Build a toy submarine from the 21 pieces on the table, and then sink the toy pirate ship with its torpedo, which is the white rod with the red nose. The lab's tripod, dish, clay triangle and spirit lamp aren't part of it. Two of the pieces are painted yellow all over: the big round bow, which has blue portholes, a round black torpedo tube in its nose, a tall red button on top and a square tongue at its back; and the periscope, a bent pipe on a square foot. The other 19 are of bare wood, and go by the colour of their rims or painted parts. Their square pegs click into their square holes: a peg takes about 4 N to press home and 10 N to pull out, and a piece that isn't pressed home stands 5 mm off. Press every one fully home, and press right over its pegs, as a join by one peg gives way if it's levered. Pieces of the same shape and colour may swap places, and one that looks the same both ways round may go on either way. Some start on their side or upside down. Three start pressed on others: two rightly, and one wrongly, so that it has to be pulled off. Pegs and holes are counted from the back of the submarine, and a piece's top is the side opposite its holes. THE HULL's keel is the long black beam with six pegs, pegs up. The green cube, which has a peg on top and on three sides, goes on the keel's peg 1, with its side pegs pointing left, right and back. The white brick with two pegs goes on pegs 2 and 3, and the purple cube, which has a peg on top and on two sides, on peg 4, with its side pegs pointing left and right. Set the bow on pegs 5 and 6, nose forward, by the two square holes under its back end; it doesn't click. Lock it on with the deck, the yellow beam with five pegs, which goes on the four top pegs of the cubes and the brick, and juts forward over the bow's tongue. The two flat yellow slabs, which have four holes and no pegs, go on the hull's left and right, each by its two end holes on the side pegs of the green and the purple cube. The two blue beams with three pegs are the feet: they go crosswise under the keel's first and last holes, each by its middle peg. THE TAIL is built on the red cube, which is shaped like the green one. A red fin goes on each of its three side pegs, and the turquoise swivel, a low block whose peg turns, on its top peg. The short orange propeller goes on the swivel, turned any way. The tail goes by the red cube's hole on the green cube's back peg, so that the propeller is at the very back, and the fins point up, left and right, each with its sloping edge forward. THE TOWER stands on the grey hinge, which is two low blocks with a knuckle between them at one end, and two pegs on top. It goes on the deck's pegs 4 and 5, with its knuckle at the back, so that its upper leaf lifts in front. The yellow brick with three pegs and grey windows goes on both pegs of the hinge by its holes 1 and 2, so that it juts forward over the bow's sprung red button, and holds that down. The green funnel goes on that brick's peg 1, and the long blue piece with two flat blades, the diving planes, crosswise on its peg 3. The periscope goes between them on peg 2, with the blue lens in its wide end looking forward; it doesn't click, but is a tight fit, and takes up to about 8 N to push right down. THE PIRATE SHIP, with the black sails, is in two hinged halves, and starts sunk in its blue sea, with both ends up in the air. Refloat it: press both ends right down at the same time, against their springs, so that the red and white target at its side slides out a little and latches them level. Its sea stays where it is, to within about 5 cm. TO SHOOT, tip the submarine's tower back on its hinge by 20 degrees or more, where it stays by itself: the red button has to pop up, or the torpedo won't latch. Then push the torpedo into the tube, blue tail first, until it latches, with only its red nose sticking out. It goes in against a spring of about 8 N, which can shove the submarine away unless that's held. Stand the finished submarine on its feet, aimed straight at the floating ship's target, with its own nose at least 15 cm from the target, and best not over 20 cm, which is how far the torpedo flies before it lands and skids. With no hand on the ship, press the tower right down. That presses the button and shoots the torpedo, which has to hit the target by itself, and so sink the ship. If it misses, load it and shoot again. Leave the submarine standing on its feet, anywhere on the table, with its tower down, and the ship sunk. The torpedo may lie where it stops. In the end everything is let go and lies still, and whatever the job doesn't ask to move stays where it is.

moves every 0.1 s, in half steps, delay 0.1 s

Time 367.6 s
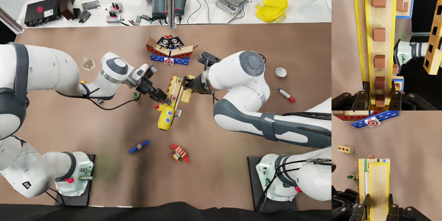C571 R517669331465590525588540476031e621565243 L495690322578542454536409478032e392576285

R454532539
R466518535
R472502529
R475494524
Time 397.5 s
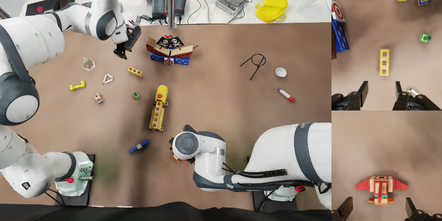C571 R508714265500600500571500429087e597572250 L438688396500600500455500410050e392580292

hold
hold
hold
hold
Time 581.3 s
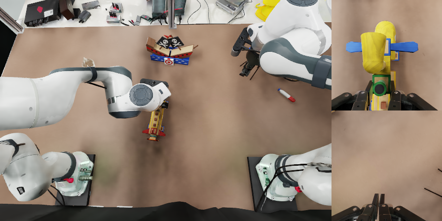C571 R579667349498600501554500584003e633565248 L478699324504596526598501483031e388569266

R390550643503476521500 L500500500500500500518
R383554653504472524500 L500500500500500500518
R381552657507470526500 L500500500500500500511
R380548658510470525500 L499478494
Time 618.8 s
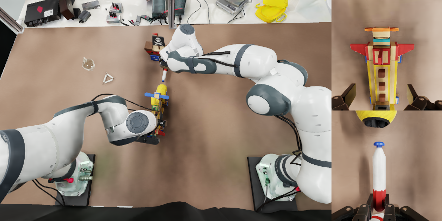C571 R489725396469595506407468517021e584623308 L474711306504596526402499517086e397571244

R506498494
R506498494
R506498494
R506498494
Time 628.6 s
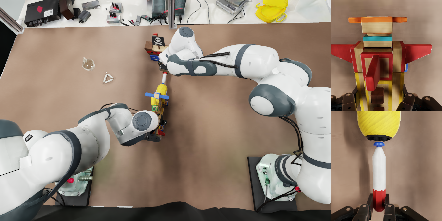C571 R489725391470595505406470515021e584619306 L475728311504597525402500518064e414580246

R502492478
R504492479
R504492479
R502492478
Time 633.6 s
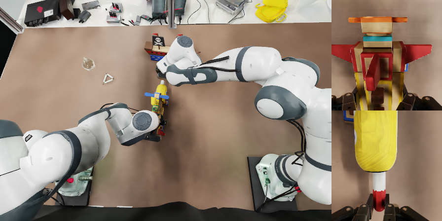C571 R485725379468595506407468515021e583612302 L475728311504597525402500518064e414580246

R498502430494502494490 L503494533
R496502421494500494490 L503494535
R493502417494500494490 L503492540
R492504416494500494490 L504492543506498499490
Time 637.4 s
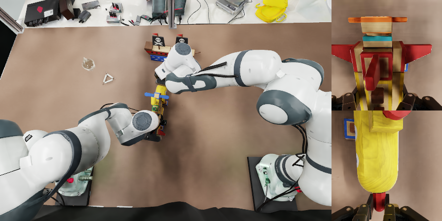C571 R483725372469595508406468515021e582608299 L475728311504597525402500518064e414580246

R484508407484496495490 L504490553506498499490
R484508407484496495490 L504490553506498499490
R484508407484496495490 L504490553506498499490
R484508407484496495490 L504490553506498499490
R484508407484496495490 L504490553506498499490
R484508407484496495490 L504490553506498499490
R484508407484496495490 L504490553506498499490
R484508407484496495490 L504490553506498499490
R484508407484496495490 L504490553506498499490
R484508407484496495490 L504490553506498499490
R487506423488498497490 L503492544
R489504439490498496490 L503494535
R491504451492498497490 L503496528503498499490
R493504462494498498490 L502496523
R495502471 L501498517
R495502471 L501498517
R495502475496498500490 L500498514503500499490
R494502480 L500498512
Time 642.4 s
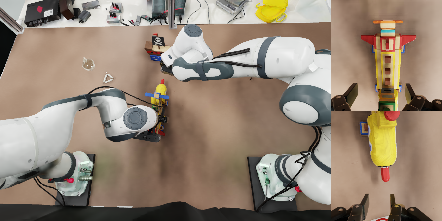C571 R495705376472596508407470523038e591595295 L477700308506596527402502517082e389568246

R587454456489522495500 L478416460495502504472e445500401
R624442444485534490500 L475372465497502505472
R660426431481546488500 L477328495489502510473
R681412421481552485500 L488298516482502510490
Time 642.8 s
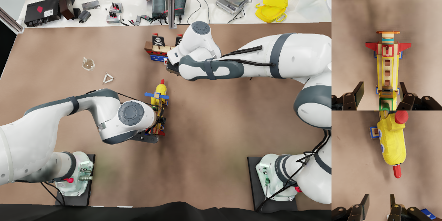C571 R503702374474596507409473531038e594589291 L476693303506598520401503517063e383567241

R690404415481556485500 L500322564467504510500
R689406409483558486500 L510362604451504509500
R687410408484560485500 L522438637441504510500
R684416409485560486500 L533498664434504510500
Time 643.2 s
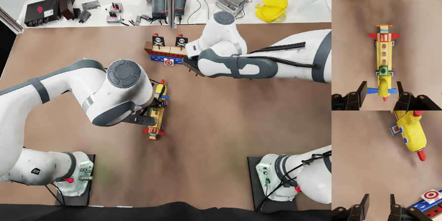C571 R531689365485599504421486559038e607575277 L474661313500599512401498516054e378567239

R681420414488556485500 L542558657436504507500
R679422420491552485500 L548594637440504504500
R667428429495544485500 L544610599455502504500
R652432433497538486500 L535606565469502504500e528586679
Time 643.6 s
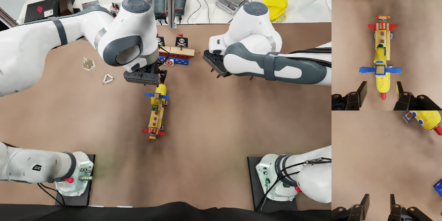C571 R556678356493600500440496580038e619567261 L477664338498599488401500517054e382570275

R629442440499530490500 L525582523482502505500e520562606
R610450447500524493500 L515560495492504509500
R586462455499516494500 L507530481497504508500
R569470463500512496500 L504514479500504507500
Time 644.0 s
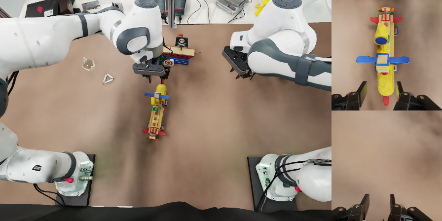C571 R574670349498600500453499588038e628565249 L480678346499598478401503517054e384579295

R543482473500508496500 L503506481500502507500
R526488481 L498508485500502507500
R517494485 L495510485500502507500
R513494487 L495510485498504506500
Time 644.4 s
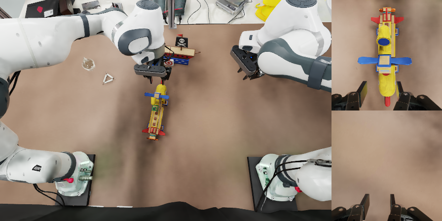C571 R580667347499600500456500590038e631564244 L481678345499598479401503517054e385580295

R512494489 L495510485498502506500
R512492489 L494510487498502506500
R509492489 L495508492
R506492490 L497508498
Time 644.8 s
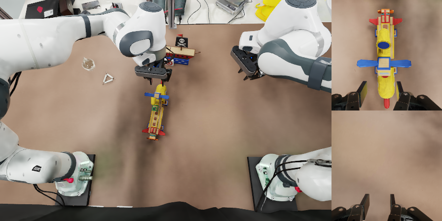C571 R581667346500600499456501590038e631564244 L481678344496598479402500518054e386580295

R504494493 L497506501
R502498497 L498506503
L499504502
hold
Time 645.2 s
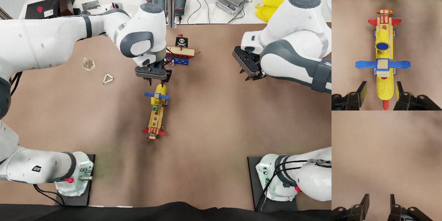C571 R582666345500600500457500590038e632564242 L481679343495597478402499518054e386580295

R496502502
R496502502
R496502502
R496502502
R496502502
R496502502
R498502503
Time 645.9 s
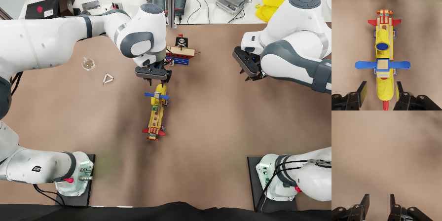C571 R582666345500600500457500590038e632564242 L481679343495597478402499518054e386580295

R498502503
R500502504
R498502503
R498502503
R498502503
R498502503
R498502503 L500512500
R498500503 L500526496
R497500505 L500538493
R497498505 L499548490
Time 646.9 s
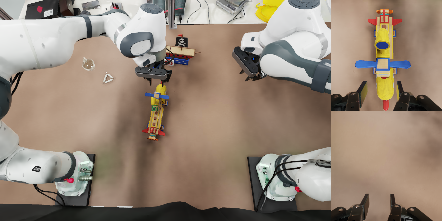C571 R582667345500600499457501590038e632564242 L481680344496598478402499518054e386580296

R497498505 L499554487
R498498503 L499556487
L499552487498498499500
L499550487
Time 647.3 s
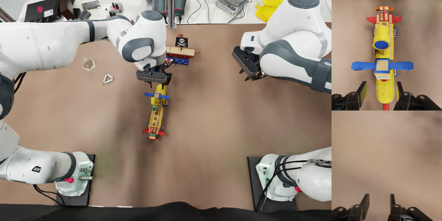C571 R582667345500600500457500590038e632564242 L481685343496598478402500518054e386581296

L498546489
L498544489
L499540487
L500538488
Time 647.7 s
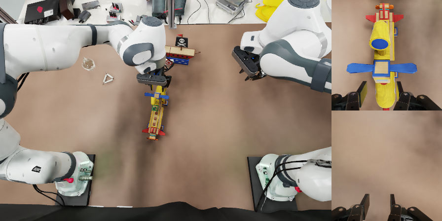C571 R581666345500600500457500590038e632564242 L480690342496597478402500518054e386582298

L500530488
L499530490
L499530490
L499530490
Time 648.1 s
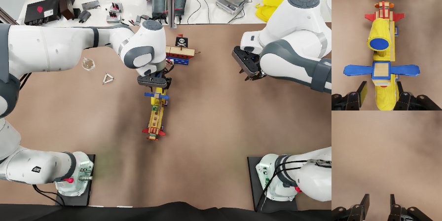C571 R581666345500600500457500590038e632564242 L480693341496597478402501519054e387583299

L499530490
L499526490
L499524490
L498520492
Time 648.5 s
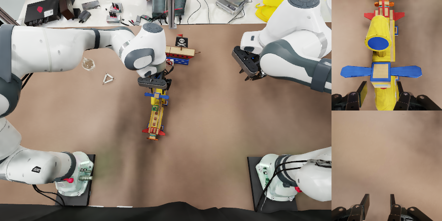C571 R581666345500600500457500590038e632564242 L480695341496597478402500519054e387583299

L500516493
L500514493
L500514493
L500512493499498502460
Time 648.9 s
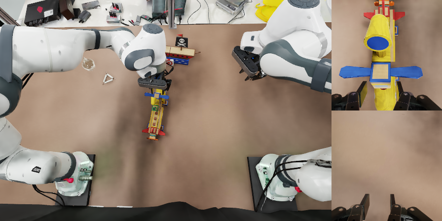C571 R581666345500600500457500590038e632564242 L480696341496597478402500518054e387583299

L499510494500498500460
L499504497500498500460
L500500500500500500465
L500500500500500500468
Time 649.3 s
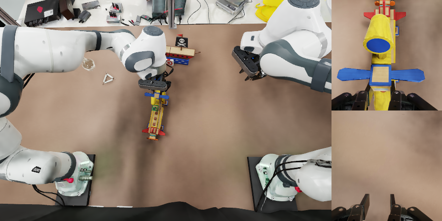C571 R581666345500600500457500590038e632564242 L480698340496597478401500517032e387584300

L500500500500500500468
L500500500500500500468
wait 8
L501502503493500500490
L502506508486500503490
L502510511479500503490
L503514514473500504490
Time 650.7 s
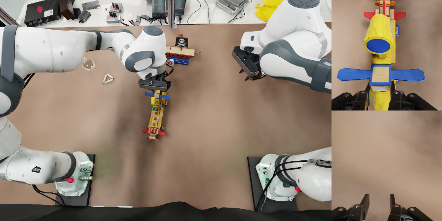C571 R581666345500600500457500590038e632564242 L480698340496597477401500517032e387584300

L503516514469502504490
L504516512469502504490
L504514512467502503490
L504512509467502503490
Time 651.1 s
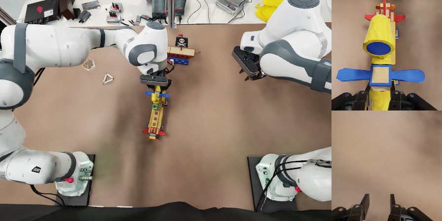C571 R581666345500600500457500590038e632564242 L480700342494594467401499516032e388591307

L505512508467504503490
L505512508467504503490
L506512506467504503490
L506510506467504503490
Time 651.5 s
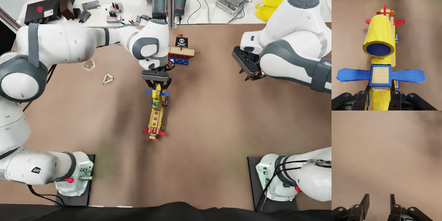C571 R581667345500600500457500590038e632564242 L480703343492589456401499516032e391599313

L504510505467504503490
L504510505467504503490
L505512503467504503490
L505512503467504503490
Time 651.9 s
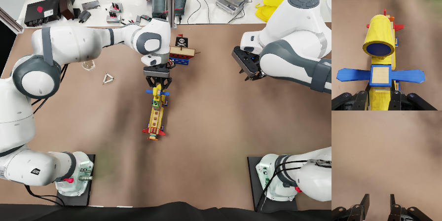C571 R581667345500600500457500590038e632564242 L480705344490583445401499516032e394608318

L503510502476504501490
L504508500481504500490
L503510499489504498490
L501512498492504497490
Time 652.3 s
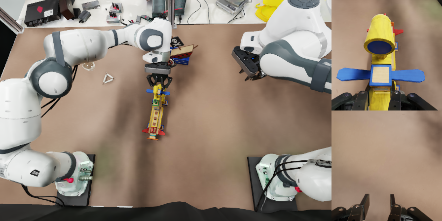C571 R581667345500600500457500590038e632564242 L481706345489577437401498515032e397616320

L502516497492504497490
L502520497492504497490
L501518498492504497490
L501518498492504497490
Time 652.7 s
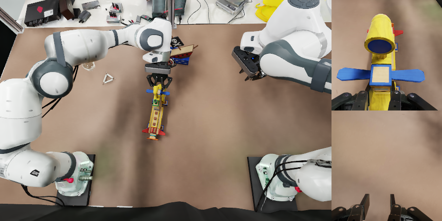C571 R581667345500600500457500590038e632564242 L480706345489576437401498516032e398617320

L501518498492504497490
L501518498495504497490
L501518498495504497490
L501518498495504497490
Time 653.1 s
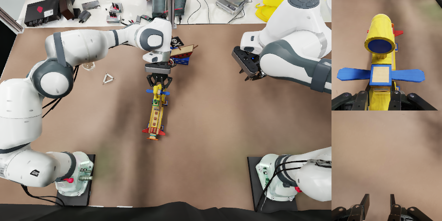C571 R581667345500600500457500590038e632564242 L480707345489576436401498515032e398617320

L501518498495504497490
L501518498495504497490
L501518498495504497490
L501518498495504497490
R500500500499500502540 L501514498
R500500500499500502540 L502508501497502498490
R500500500499500502540 L502504501498502499490
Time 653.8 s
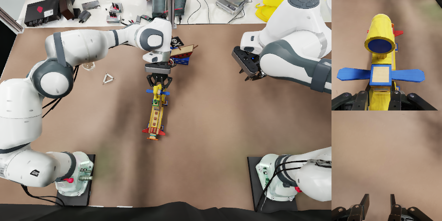C571 R581667345500600500457500590045e632564242 L480706345489576436401498515032e398617320

R500500500499500502536 L502500501500500500490
R500500500499500502523 L502500501500500500518
R500500500499500502511 L502500501500500500518
L502500501500500500518
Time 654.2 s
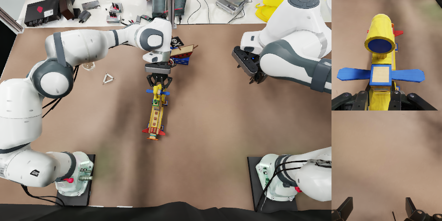C571 R582667345500600500457500590087e632564242 L480707345489576436401498515035e398617320

L502498501500500500511
L505490496
L508486495
L506484499
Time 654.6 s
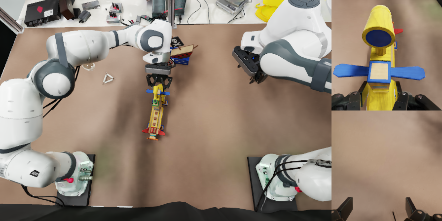C571 R582667345500600500457500590087e632564242 L480708345488576437401497515050e398617320

L502488501
L497492501
L496496500
L497500498
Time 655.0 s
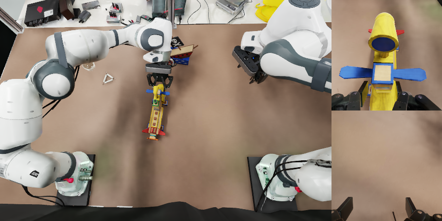C571 R582667345500600500457500590087e632564242 L481706345489577437401498515050e399616320

L495502497
L498500496
L500486507
L501472520
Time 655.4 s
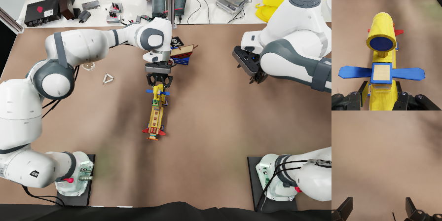C571 R581667345499600499457500590087e632564242 L481706345489577437401498515050e399616320

L489448543498500499538
L477430559498500499538
L440432561499500497536
L410440556499498497523
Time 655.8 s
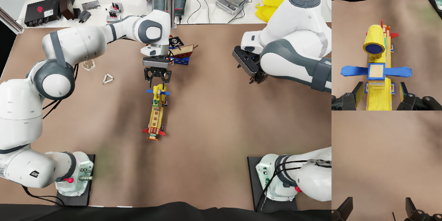C571 R581667345499600499457500590087e632564242 L478698350488576436401498516071e398616320

L390454542500498500510
L380462528
L389470510
L404476498
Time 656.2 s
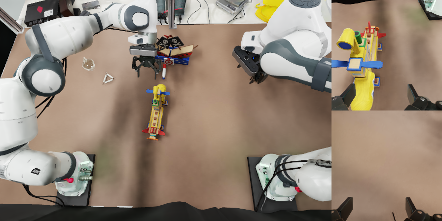C571 R581667345499600499457500590087e632564242 L464691359490576436401499515088e392611320

L425484490
L444488488
L466494486
L481500485
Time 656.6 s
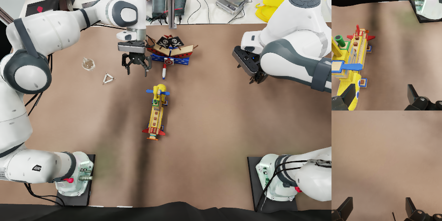C571 R581667345499600499457500590087e632564242 L454688360489576436401498515088e385605319

L491502487e478488498
L495504490
L495504492
L495506497
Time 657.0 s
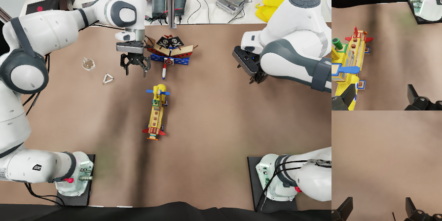C571 R581667345499600499457500590087e632564242 L452687359488576436401498516088e384604319

L496506500
L496506502
L497504501
hold
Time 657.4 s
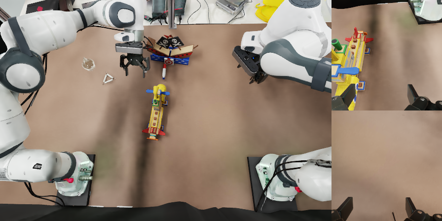C571 R581667345499600499457500590087e632564242 L451688358489576435401499515088e382604319

hold
hold
hold
hold
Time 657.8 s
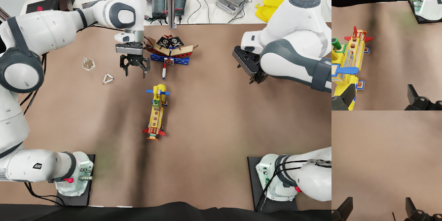C571 R581667345499600499457500590087e632564242 L451688358489576436401498515088e382603319

hold
hold
hold
hold
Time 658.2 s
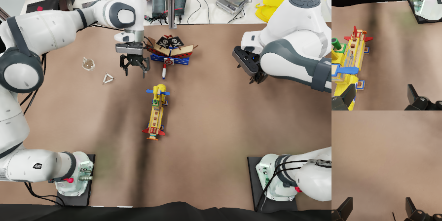C571 R581667345499600499457500590087e632564242 L451688358489576436401498515088e382603319

hold
hold
hold
hold
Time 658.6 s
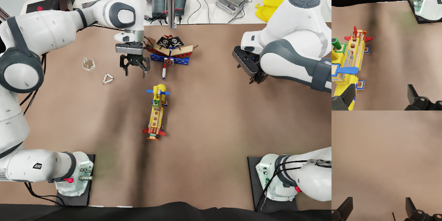C571 R581667345499600499457500590087e632564242 L451688358489576436401498515088e382603319

hold
hold
hold
hold
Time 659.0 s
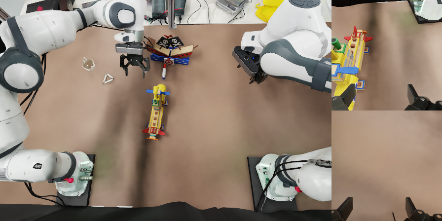C571 R581667345499600499457500590087e632564242 L451688358489576436401498515088e382603319

done
